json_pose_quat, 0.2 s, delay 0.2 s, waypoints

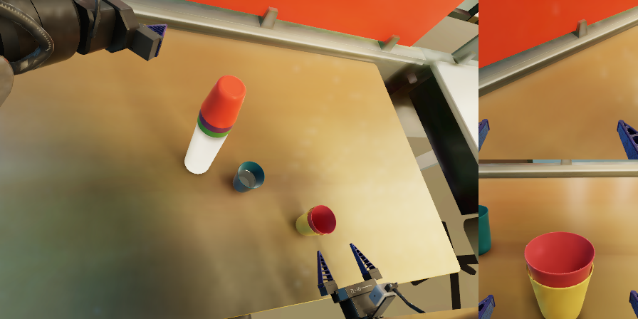R 161 -273 119, 98 7 -18, 7 -100 1, 103. L 530 209 413, 76 -53 -38, -57 -82 0, 102. Camera 158 198 716, 37 -35 -86, -13 -94 32
{"right": {"position": [0.161, -0.273, 0.119], "rotation": [0.019, -0.767, -0.028, -0.641], "gripper": 0.103}, "left": {"position": [0.530, 0.209, 0.413], "rotation": [0.167, 0.791, -0.248, 0.533], "gripper": 0.102}}

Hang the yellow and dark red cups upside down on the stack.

{"right": {"position": [0.192, -0.267, 0.099], "rotation": [0.016, -0.766, -0.030, -0.642]}, "left": {"rotation": [0.171, 0.791, -0.250, 0.531], "gripper": 0.103}}
